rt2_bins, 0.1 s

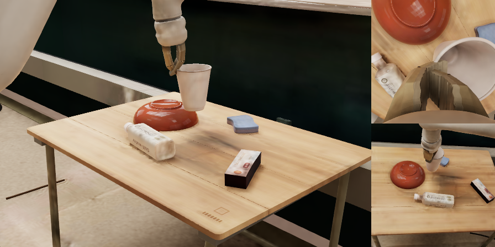R 673 61 173, 13 -9 -99, 80 -57 16, 6. Camera -244 -952 513, 64 69 -34, 73 -68 0

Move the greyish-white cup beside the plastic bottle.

0 128 123 127 127 128 125 254
